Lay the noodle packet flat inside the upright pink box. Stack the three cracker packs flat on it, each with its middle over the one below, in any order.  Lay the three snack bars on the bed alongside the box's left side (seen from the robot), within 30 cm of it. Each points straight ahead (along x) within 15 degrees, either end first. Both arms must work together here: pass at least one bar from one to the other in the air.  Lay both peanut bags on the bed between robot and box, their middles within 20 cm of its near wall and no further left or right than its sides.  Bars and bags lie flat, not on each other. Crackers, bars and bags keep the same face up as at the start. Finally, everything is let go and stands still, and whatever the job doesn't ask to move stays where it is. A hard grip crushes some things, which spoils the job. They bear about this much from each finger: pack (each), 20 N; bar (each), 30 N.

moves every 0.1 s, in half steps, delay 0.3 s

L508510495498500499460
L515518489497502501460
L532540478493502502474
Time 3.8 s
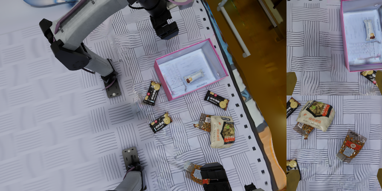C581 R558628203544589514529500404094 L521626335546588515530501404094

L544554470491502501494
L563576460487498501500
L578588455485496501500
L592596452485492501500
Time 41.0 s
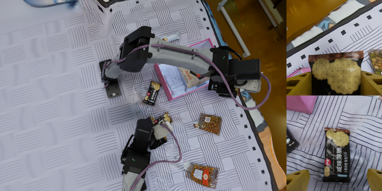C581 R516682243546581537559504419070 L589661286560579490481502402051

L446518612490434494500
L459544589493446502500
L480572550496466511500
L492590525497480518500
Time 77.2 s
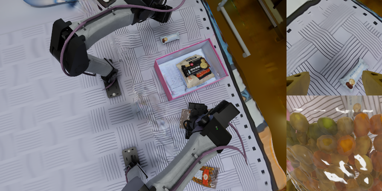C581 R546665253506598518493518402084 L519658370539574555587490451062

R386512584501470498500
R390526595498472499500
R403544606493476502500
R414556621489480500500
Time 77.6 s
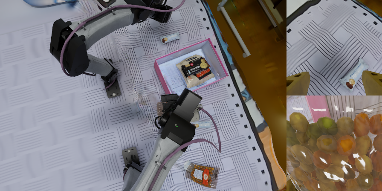C581 R523659262505597525515524404084 L519658370539574555587490451062

R427562633490488498500
R432566637493492497500
R435570634495496496500
R437574630498498495500
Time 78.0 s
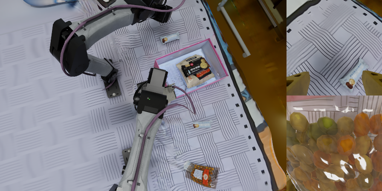C581 R503666276498598518534518407084 L519658370539574555587490451062

R452588602494500493500
R468602576488504493500
R490604541483506493500
R504600523482508495500
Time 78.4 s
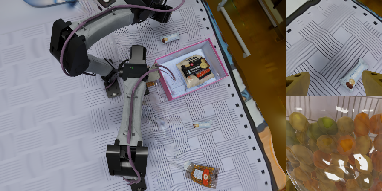C581 R490677295497599513541513410084 L519658370539574555587490451062

R508582512485506494500
R508570514489506496500
R507556516491504495500
R507550516493504495500
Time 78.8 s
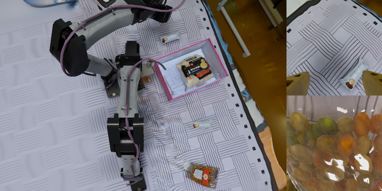C581 R487692301497600503541504409084 L519658370539574555587490451062

R508538512496504494500
R507528509498504495500
R507524509498504495500
R507522509498504495500
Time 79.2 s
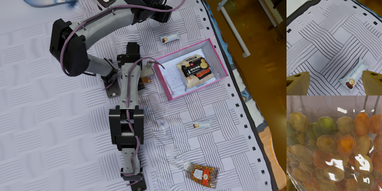C581 R487698301497600499541500409084 L519658370539574555587490451062

R507522509498504495500
R506524507498504495500
R506522502497504497500
R504514501
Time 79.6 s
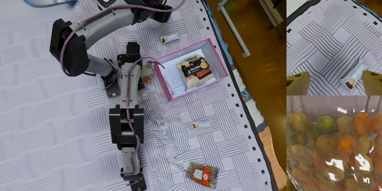C581 R487698302497600499541500409084 L519658370539574555587490451062

R503504503
R501500503
hold
hold
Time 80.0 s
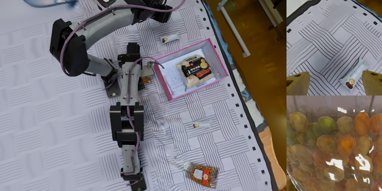C581 R488701302499600497539498408084 L519658370539574555587490451062

hold
R500500500500500500514
R500500500500500500511
R500500500500500500507
hold
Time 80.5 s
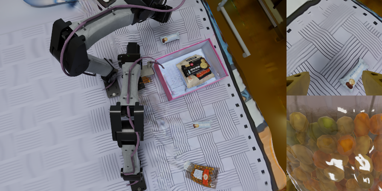C581 R488701302499600498539498408084 L519658370539574555587490451062

hold
hold
R500486500503500499500
R500472500506500500500
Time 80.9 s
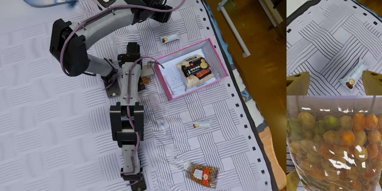C581 R488701303499600498539499408094 L519658370539574555587490451062

R500440500515500499500
R500408500522500500500
R503380493528500500500
R509366488530502499500
R524388456522506500500
R540412430513510499500
R558432394506518500500 L507502483498504499496
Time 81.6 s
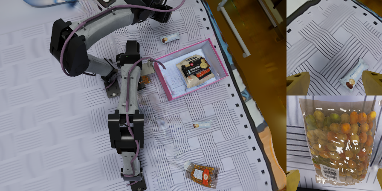C581 R488690303499600507539507408094 L519658370539574555587490451062

R576438375506524500500 L512502468498508499500
R583434365511528498500 L524506438498516499500
R581432364516532498500 L533508410498524499500
R578436365521536495500 L539510378496534499500
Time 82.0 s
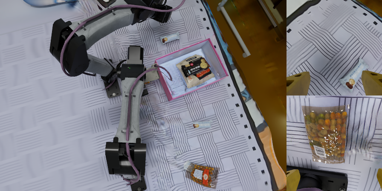C581 R491678295500599515536514408094 L519658370539574555587490451061

R580442366524540494500 L543512362496538499500
R588456367522548493500 L547516351495542502500
R596464370520554493500 L546518348494544504500
R603480377514560492500 L545520350495542509500
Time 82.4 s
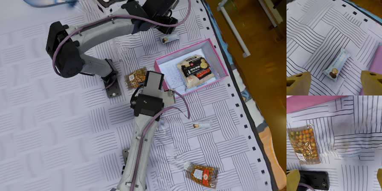C581 R507666270505597523516522404094 L527658355550573547576489436059

R608492383508564495500 L542522353495542509500
R611500391503564499500 L545524357495540513500
R614502394499566502500 L551520359497538514500
R617500397499562504500 L555512358499534513500
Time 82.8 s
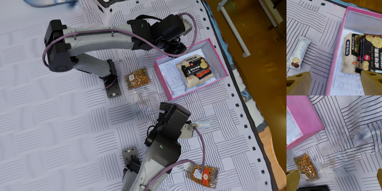C581 R525660250519594529485532406094 L538659328561574528554487417059

R621496403499560504500 L557504359501532509500
R624486413500552500500 L556504361501528509500
R619484420501546498500 L557506363501526509500
R607484428501538496500 L555510363501522509500
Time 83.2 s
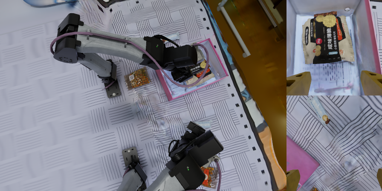C581 R543661234526595520453530417094 L545663304560579512534488407059

R598484435501532496500 L555512363502520507500
R580486448502524494500 L551528369503514508500
R569486456502518494500 L550542376505512510500
R546488469502512494500 L541558400506506511500
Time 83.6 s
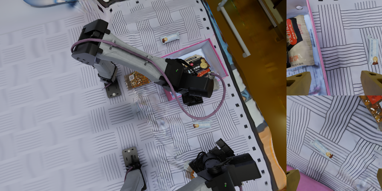C581 R565660218528595509428528437094 L557664275558581498514488402059

R537488478502508494500 L534566419508504514500
R520490488 L522564444508500512500
R511492494 L517556457509498510500
R508492497 L510542474508498507500
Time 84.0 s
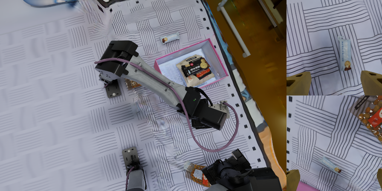C581 R575659212530595506421528445094 L566672253554584492504489401059

R508492497 L507530483507496505500
R506492496 L501518496505496504500
R506492496 L499510502506496502500
R506492496 L499506504506496502500
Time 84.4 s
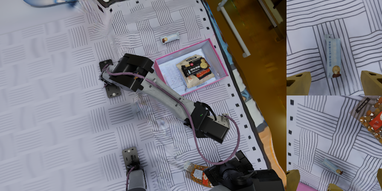C581 R577659211530595506421528446094 L569680245550587493502491400059

R504494500 L499506504506498502500
R504494501 L497508503506498502500
R503494503 L496510505505498504500
R501496503 L496510505505498504500
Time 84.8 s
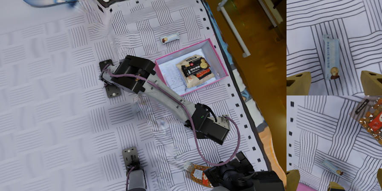C581 R577659210530595506421529446094 L570681244550587494503491400059

R499496502 L497506503
hold
hold
hold
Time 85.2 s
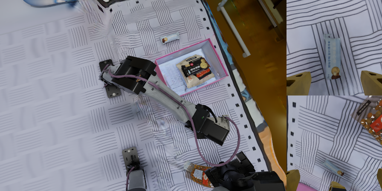C581 R578658210531595506421530446094 L569682245549587495504493400059

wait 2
L504512500502500501500
L506526500503502503500
L513552501505502508500
L517572500506502511500
L518572498506502511500
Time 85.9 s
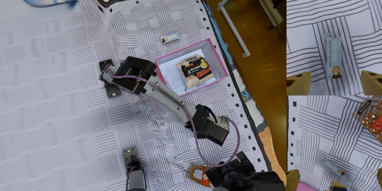C581 R578658210532595507421530446094 L569683245548588496504494400059

L515566499507504509500
L514550501504502506500
L518542503502502505500
L518534505
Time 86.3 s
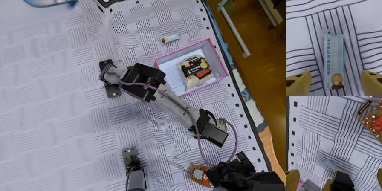C581 R577658210532594507422531446094 L571694244542591500505498400059

L515530506501500503500
L510520506501500503495
L509508504500502500495
L504508506500502500492
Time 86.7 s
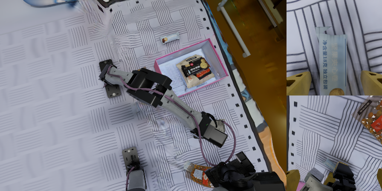C581 R577658210532594507422531446094 L572701244539592502504501400059

L502508507499502502492
L502508507499502502492
L502508507499502502492
L500506504499502502492
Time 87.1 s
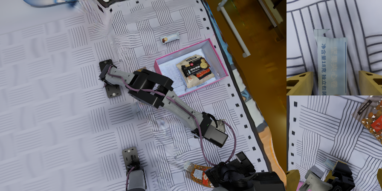C581 R577658210532594507422531446094 L573702244539592502505501400052

L499508502499502502492
L496508499499502502492
L496508499499500502492
L496506500499500502492
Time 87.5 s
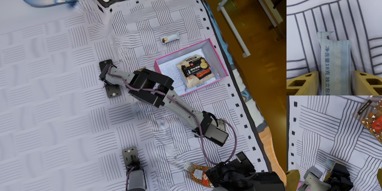C581 R577658210532594507422531446094 L574702245539592502504501400039

L495506502501500503492
L495506502501500503492
L495506502501500503495
L495506502501500503495
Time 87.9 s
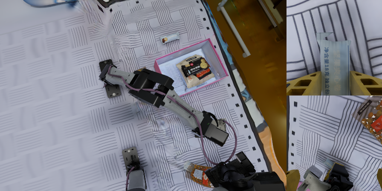C581 R577658210532594507422531446094 L574702244540592501504500400031

L495494502500500500506
L495482502
L495458502496500494500
L495434502495500492500
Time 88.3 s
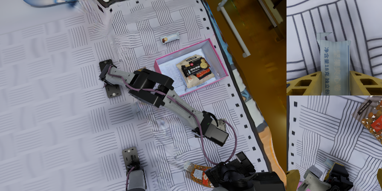C581 R577658210532594507422531446094 L574702244540592501504500400030

L496418500492500488500
L503402499491500484500
L508400495490500481500
L511404494490500481500
L511424494492500486500
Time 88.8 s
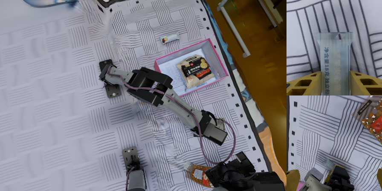C581 R577658210532594507422531446094 L572701245539592501504500400030

L508440495494500489500
L508446497495500490500
L508446495495500490500
L508446495495500490500
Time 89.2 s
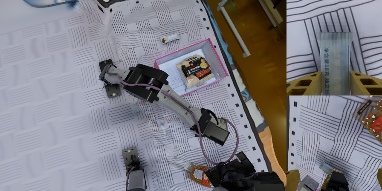C581 R577658210532594507422530446094 L573695245543590499504497400030

L508446495495500490500
L508448495494500489500
L510456495495500490500
L508474497497500492500
L505494498
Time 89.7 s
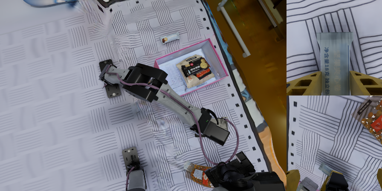C581 R577658210532595507422530446094 L573692245543590499504497400030

L505504498
L505506498
L504506500
L504506500
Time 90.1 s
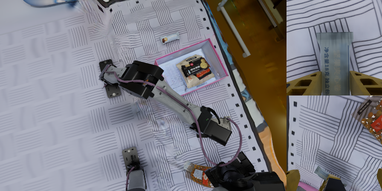C581 R577658210532595507422530446094 L573687244547588497503495400030

L503506499
L500506500
L500508500
L499508502
L499508502
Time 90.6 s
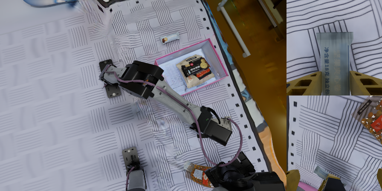C581 R577658210532595507422530446094 L574687244548588496503494400030

R496508494494492498500 L496498511
R491516486491486495500 L493486519
R481530467482468486500 L485462539501504498500
R478534453475454477500 L479436560498506495500
R477538442465442467500 L469398585496508488500
R485540438457434462500 L472366590491512479500
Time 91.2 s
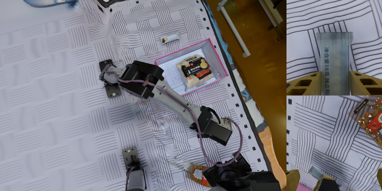C581 R575661209530595506423528443094 L574687245548588496503494400030

R493538441453434460500 L467362597493514474500
R501534442449434461500 L464372600493514474500
R511522450454444465500 L457406612498512478500
R515512456457452466500 L453432621503510482500
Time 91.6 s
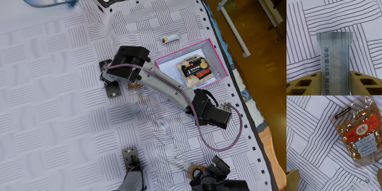C581 R565672200537593502442525422094 L570673259552585496501494400030

R520500469466462472500 L449462631505506487500
R522496476473470477500 L451478633508502490500
R525488486481480482500 L451488633507500492500
R524486492486488486500 L449492631508498490500
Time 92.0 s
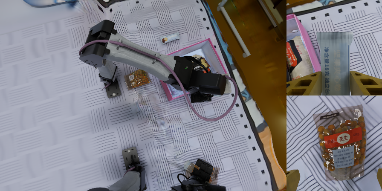C581 R560679192548588496466514407094 L563658281562578496500495400030

R520484497492494488500 L449492631510494491500
R518486498495496490500 L450490629510494491500
R515488499497498492500 L455488628513492490500
R515490499497498492500 L456490631512492492500
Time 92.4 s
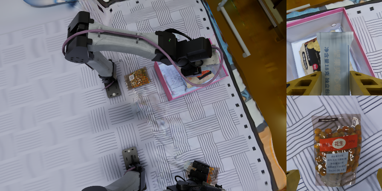C581 R561680190552585494476508403094 L556657304564577504507500400030

R513492501497498492500 L455498628513492494500
R509494499 L456502629512492496500
R504496500 L459522623508494501500
L462538620506496507500
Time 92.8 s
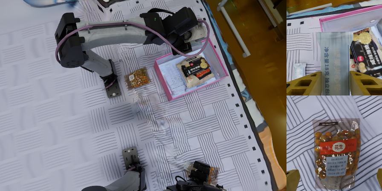C581 R562679189555583493477507403094 L546656332564575519521507402030

L467570612499502514500
L470590604493506519500
L477592598490508515500
L485584595489510511500
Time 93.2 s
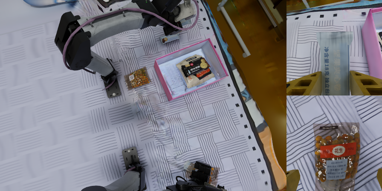C581 R563678189557582492477507403094 L537661356558576530532513406030

L497580569488512508500
L506584545484512507500
L513578516483512506500
L514572501481510504500
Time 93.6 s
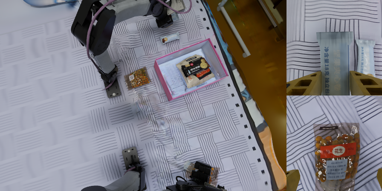C581 R563678189557582492477507403094 L529679374545586526533511406030

L514556497482508502500
L514544497486504499500
L513532499488504498500
L512526496488502498500
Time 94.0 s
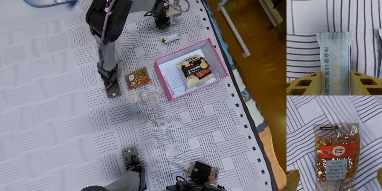C581 R563678189557582492477507403094 L528693377538591518529507405030

L511514498491502496500
L512504496491502495500
L508502495493502495500
L507502492493502495500
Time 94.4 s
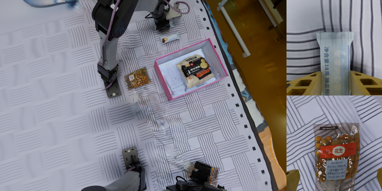C581 R563678189557582492477507403094 L529700377535593513528503404030

L507502492493502495500
L507502492493502495500
L507502494493502495500
L504502495495502496500
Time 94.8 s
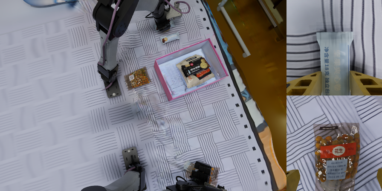C581 R563678189557582492477507403094 L529700378535593513528503404030

L501502496
hold
hold
hold
